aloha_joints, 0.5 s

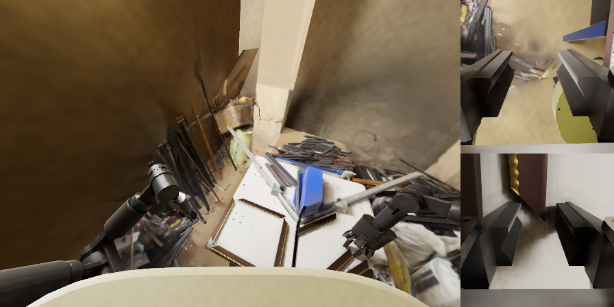R joints -21 24 -5 -90 81 66 -92, 389 -543 109, 0 0 -100, 88 47 0, 29. L joints -117 -98 138 -102 -12 116 -29, 498 191 186, 16 -7 -99, -43 -91 -1, 37. Torso joints 185. Base. Camera 113 -1 840, 80 -1 -60, -1 -100 1
[-2.040, -1.708, 2.408, -1.780, -0.207, 2.031, -0.503, 0.48, -0.368, 0.422, -0.087, -1.567, 1.409, 1.146, -1.605, 0.38, 0.185, 0.000, 0.000, 0.000]

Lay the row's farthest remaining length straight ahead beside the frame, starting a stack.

[-2.040, -1.708, 2.408, -1.780, -0.207, 2.031, -0.503, 0.50, -0.370, 0.421, -0.106, -1.655, 1.364, 1.140, -1.498, 0.50, 0.185, 0.000, 0.000, 0.000]
